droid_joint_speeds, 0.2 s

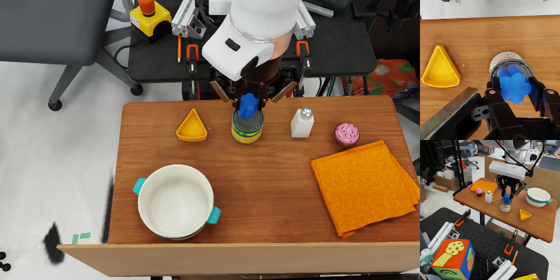R joints 9 14 -8 -138 0 151 0, 492 1 97, -3 0 -100, -1 100 0, 37. Camera 853 -56 645, -46 -2 -89, -2 100 -2

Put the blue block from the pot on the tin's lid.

[0.00, 0.00, 0.00, 0.00, 0.00, 0.00, 0.00, 1.00]
